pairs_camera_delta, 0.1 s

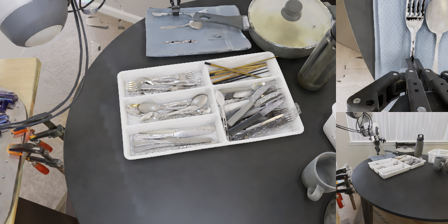R 28 -353 987, 7 43 90, 5 90 -44, 7. Camera 766, -2 -45 -89

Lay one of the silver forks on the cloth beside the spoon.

position x=+5 y=+0 z=+5 rotation rx=-1.0 ry=+0.5 rz=-1.3 grip=-6
